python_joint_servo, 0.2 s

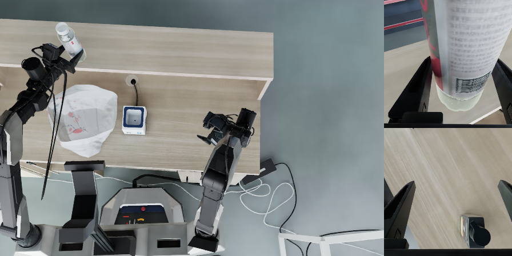R joints -26 96 -60 24 54 -74, 345 -347 231, 44 62 -65, 83 -56 2, 90. L joints -16 123 -107 -19 -14 7, 618 132 349, 84 -51 -19, -52 -86 1, 57. Camera -12 -284 1489, 27 -1 -96, -3 -100 0
right.servo_j([-0.458, 1.679, -1.041, 0.423, 0.943, -1.291])
right.gripper.move(0.090)
left.servo_j([-0.283, 2.147, -1.863, -0.330, -0.242, 0.120])
left.gripper.move(0.057)

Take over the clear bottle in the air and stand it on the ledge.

right.servo_j([-0.625, 1.836, -1.175, 0.638, 0.993, -1.543])
left.servo_j([-0.266, 2.207, -1.905, -0.415, -0.231, 0.105])
left.gripper.move(0.017)
